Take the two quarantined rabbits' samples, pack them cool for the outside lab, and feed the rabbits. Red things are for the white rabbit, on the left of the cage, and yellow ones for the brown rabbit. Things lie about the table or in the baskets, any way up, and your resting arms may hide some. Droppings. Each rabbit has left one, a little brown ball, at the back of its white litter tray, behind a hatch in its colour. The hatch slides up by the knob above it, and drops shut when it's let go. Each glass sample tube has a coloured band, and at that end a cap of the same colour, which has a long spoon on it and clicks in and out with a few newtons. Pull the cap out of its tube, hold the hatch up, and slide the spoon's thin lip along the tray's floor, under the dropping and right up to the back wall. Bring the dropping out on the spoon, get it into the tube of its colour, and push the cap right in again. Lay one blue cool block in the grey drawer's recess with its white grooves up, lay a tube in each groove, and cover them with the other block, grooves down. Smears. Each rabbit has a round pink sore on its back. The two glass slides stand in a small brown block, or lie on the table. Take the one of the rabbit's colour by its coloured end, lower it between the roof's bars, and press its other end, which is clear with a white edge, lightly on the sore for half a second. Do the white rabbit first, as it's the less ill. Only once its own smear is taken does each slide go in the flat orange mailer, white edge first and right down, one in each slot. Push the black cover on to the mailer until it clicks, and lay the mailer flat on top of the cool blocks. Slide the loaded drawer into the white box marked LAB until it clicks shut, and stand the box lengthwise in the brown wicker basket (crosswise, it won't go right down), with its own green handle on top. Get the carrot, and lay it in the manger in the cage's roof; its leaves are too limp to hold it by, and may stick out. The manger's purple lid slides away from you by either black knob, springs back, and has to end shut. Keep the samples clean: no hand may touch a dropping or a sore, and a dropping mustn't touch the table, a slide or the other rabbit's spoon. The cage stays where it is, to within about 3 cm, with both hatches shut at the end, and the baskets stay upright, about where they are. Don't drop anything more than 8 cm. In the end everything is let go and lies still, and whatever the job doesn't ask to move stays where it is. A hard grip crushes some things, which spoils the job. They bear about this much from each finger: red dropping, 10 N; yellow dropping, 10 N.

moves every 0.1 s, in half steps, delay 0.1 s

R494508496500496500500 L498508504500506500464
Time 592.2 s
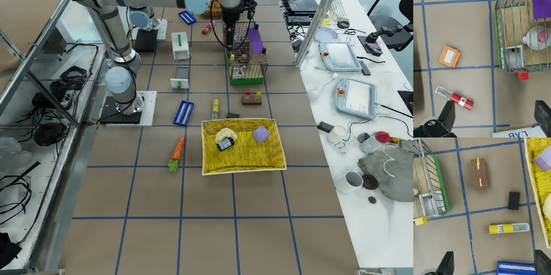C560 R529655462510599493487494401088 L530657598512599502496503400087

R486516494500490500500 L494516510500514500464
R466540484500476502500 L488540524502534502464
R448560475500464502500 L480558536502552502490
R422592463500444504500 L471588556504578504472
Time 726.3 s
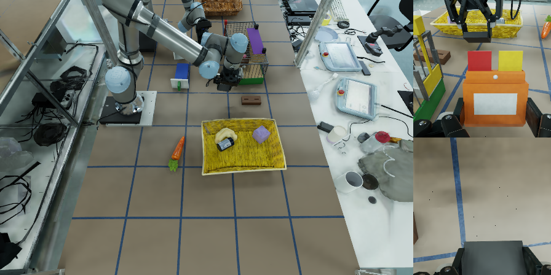C560 R523718462486598515401485502066 L503712514523542412403500475066

R426388697640480498490
R428388691636482496490
R432390683632484498490
R442404659616488499490
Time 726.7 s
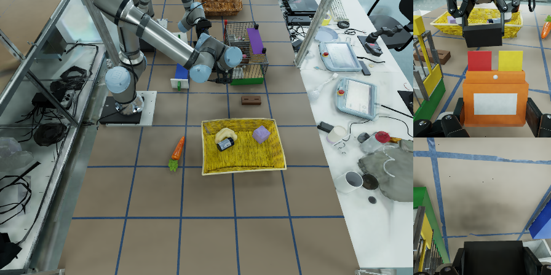C560 R513706487481573565402488484066 L503712514523542412403500475066

R452418637600490499490
R465440598574494499490
R477456570552496499490
R487472542532498500490
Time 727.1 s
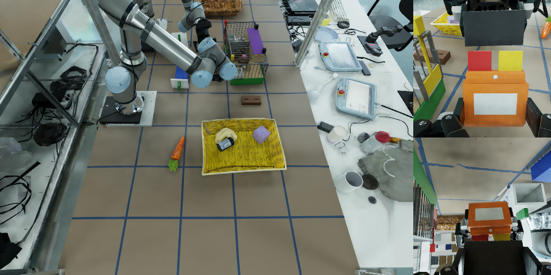C560 R506696504477539589403497476066 L503712514523542412403500475066

R492484524518498500490
R496492514510500500490
R500496508
R500498504
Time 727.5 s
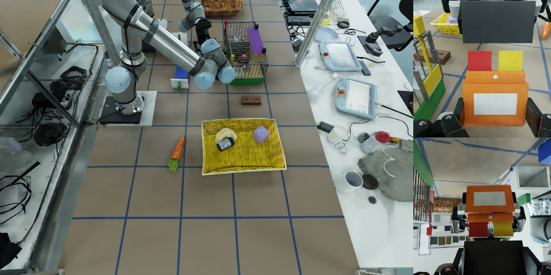C560 R505693508476529592403500475066 L503712514523542412403500475066

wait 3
R500502502
hold
R500506502
R500510504498498498490
R498518508
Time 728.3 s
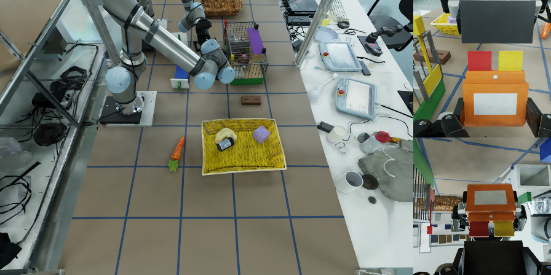C560 R505693508476529593403500475066 L503712514523542412403500475066

R498526510
R496532514
R494536516
R494534516
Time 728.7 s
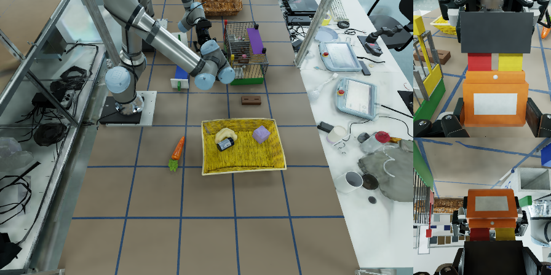C560 R505696509476530592403501474066 L503712514523542412403500475066

R496530514
R496528514
R496526512
R496522510
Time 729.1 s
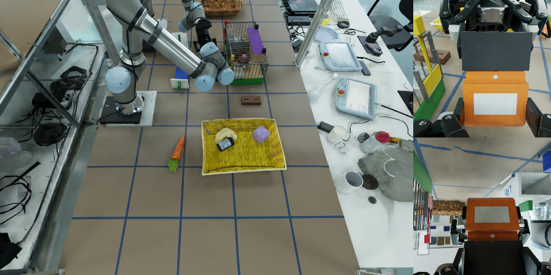C560 R505699511476530592403501474066 L503712514523542412403500475066

R498520508
R498514506
R498510504
R498506502
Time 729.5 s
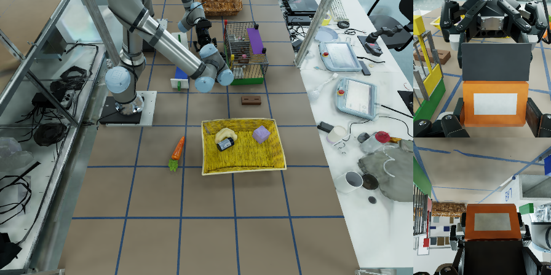C560 R504702512476530592403501474066 L503712514523542412403500475066

R500504502
hold
hold
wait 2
R500500502500500500522
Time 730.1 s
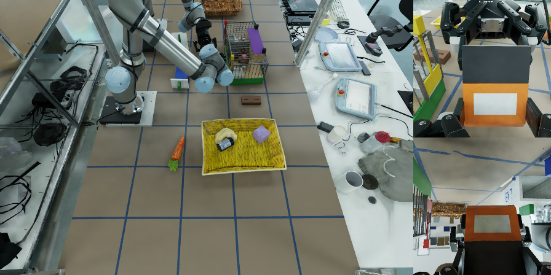C560 R504702512476530592403501474066 L503712514523542412403500475066

R500500502500500500522
R500498494500500500522
R502498486498500500522
R501496452492502500522 L496500500502500500490
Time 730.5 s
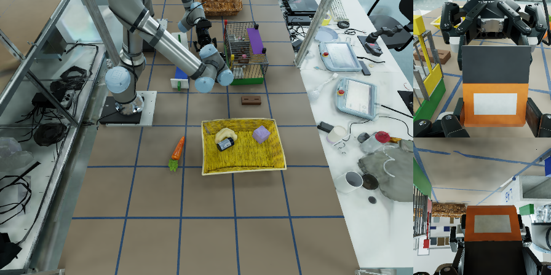C560 R504702512476530592403501474075 L503712514523542412403500475066

R501494418484502500505 L496502500
R493498376468506498500 L478506498516504502490
R482506346454508499500 L462512498530506504490
R466520320436512497469 L432520495554512505490
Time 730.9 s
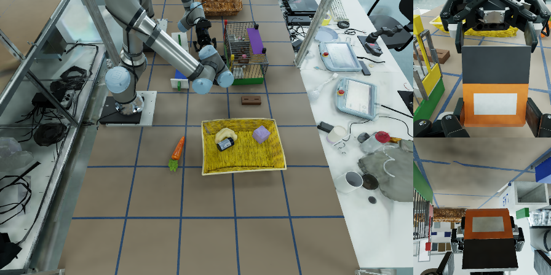C560 R504702504477535591403499475088 L502712514522544413403500475066

R452534303422514497469 L404528493576518509490
R442544291412516497469 L374536494598524511490
R435548283406518497490 L350540496614528513490
R431550279402520497479 L338540498622532513490
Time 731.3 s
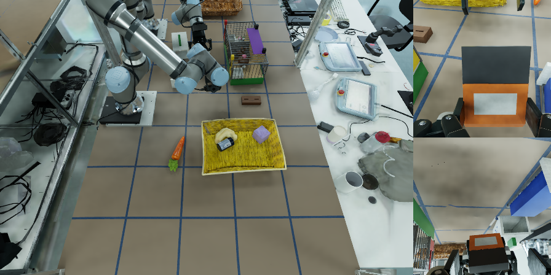C560 R499705481481561577402494481069 L493716512515567428402503482066

R429552275402520497495 L332538500626532512490
R429550275400520495500 L346530502616530511490
R429550273400520495500 L364524504604528509490
R429548273400520495500 L396514503580522505490
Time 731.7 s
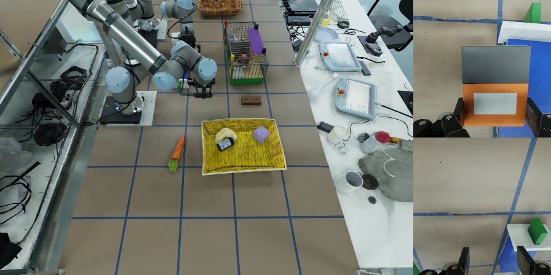C560 R491712455487587548401489492056 L473722511503595468400502496066

R427546273400520495500 L424510503560516503490
R427544275400520497500 L452506503538510502490
R427544275400520497500 L474504502522506502490
R427542279402520497500 L486502502512502500490
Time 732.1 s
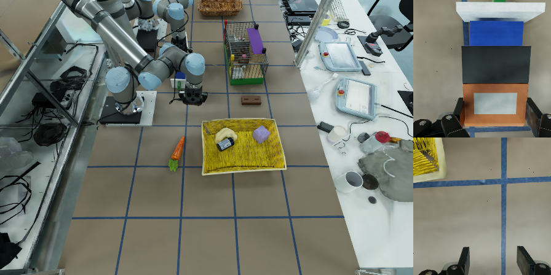C560 R482719428491599509401490504056 L463723511500600496400500504066

R427538285404520497500 L494502502506502500490
R434532309414518497500
R440528333424516497500
R455520375442512497500
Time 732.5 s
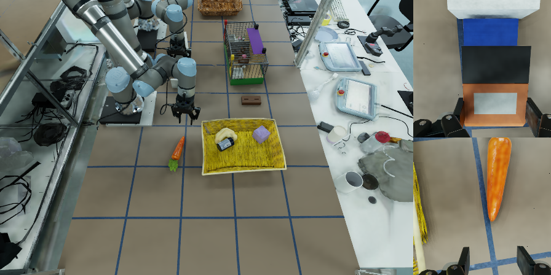C560 R474724402491595471401495514056 L461723512500600499400500505066

R465514408458508499500
R477506444474504498500
R486502468484502500500
R492500482492502500500
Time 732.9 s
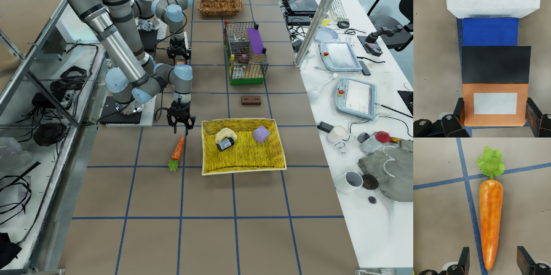C560 R470726389491588453402500518056 L461723512500600499400500505066

R496500492
R498500494
hold
hold
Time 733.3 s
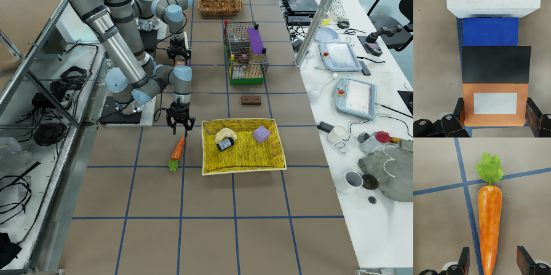C560 R469727388490587451402500519056 L462723512500600500400500505066

hold
R500508492 L500506500
R500516488500504500500 L500512500
R498538474500508500500 L500530498
R496556464500512500500 L500544500
R494566458500510500500 L500552500
R493572456500508500500 L500554500
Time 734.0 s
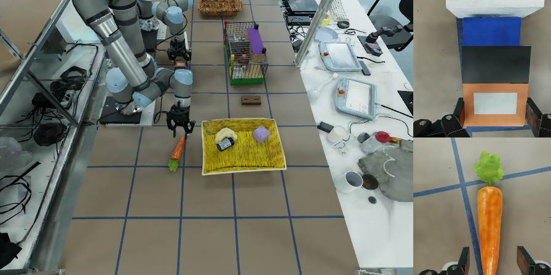C560 R469731385489587451402500522056 L462726511500600499400500505066

R494566460 L498546500
R492562466 L498538502
R494546476 L498526502
R496532484 L498516502
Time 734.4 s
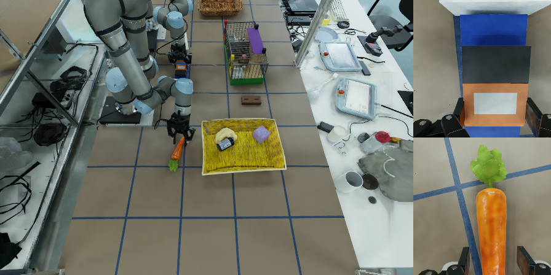C560 R468738380488587452403500524056 L462731511500600499400500505066

R498518490500500500460 L498510502500498500522
R498510496500500500460 L500506500500498500522
R500504498500500500460 L500504500500498500522
L500502500500498500522
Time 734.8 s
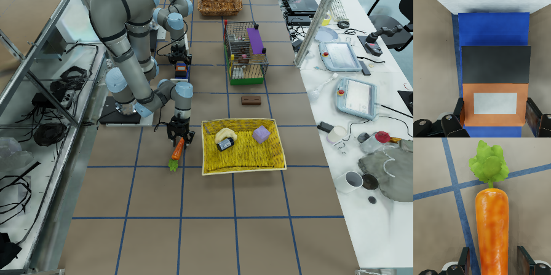C560 R467741379487587452403500525051 L462733512500600499400500505066

R500502500500500500460 L500500500500500502522
R500500500500500500470 L500500500500500502508
R500502500500500500472
R500500500500500500472
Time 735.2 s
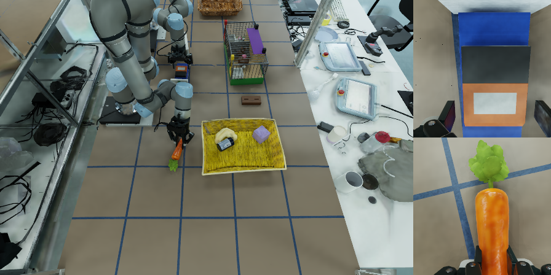C560 R467741379488587451403500525028 L462733512499600499400499504087

R500500500500500500472
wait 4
R500488502 L502486502
R500474502 L504474502500498498500
R504440506500496500490 L524444510498490496500
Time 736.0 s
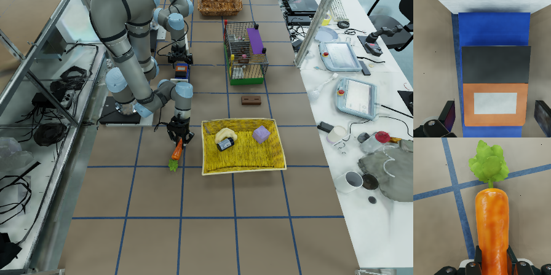C560 R467741379487587451403500525028 L462733512499600500400499504087

R508410510500494500490 L542418515496482494500
R526392530502478500490 L578402529494468492460
R543382549502464502490 L608392539492456490460
R569388583504440502490 L643392550490444488460
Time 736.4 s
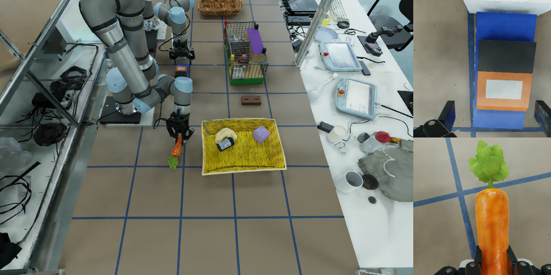C560 R468732380489587451402499522028 L466725513501600498400501498087

R589398611506420504490 L667394560488434486490
R610408639508402504490 L683396568486428484460
R622418657508390506490 L693398572484424482476
R632422668508382506490 L697400574484422482491
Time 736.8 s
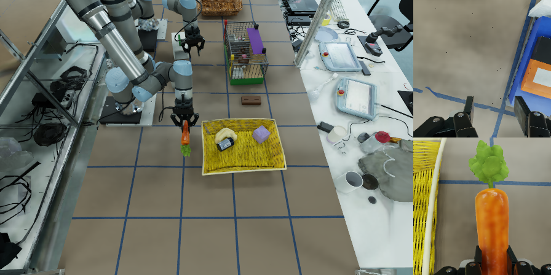C560 R478720392502588452400498492028 L485712520507600494404505472048

R636426674508378506490 L699400574484422482492
R638426678508376506490 L701402576484422482495
R638428680508376506490 L701402578484420482500
R636428682508376506490 L697416586484420482500
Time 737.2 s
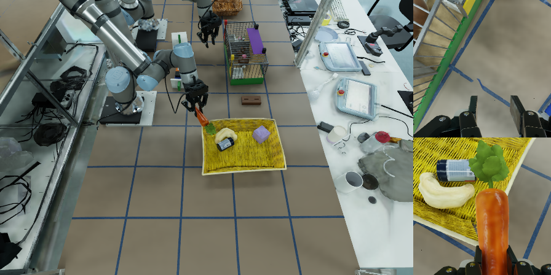C560 R494711412521590462417496445028 L509700528517598491419509443040

R636428684510376506490 L695424592484418482500
R636430684510374504490 L693442604484418482500
R636434684510374504490 L691456616484416482500
R636442686508374500490 L688472628484416482500
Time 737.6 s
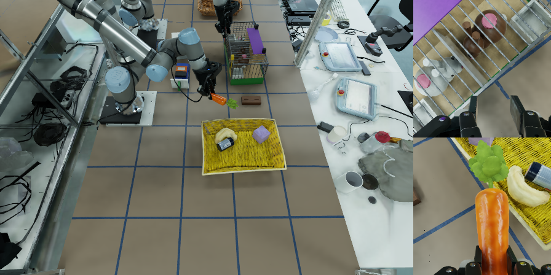C560 R511703434534592481455498411028 L533691539526596492443509418040

R638448686508374498490 L686482638484416482500
R638458688508372496490 L678490638484418482500
R638464690508372494490 L672494636484420482500
R638470690508372492490 L647498620486430484500
